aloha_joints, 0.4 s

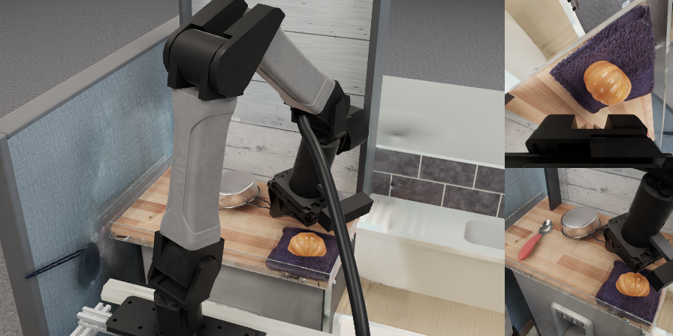R joints -22 101 58 -47 -15 98, 308 -30 30, 10 24 -97, -87 49 2, 13. Camera -602 -344 647, 81 32 -49, 37 -93 0
[-0.378, 1.756, 1.010, -0.814, -0.259, 1.704, 0.18]

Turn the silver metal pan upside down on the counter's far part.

[-0.367, 1.760, 0.974, -0.768, -0.208, 1.736, 0.14]
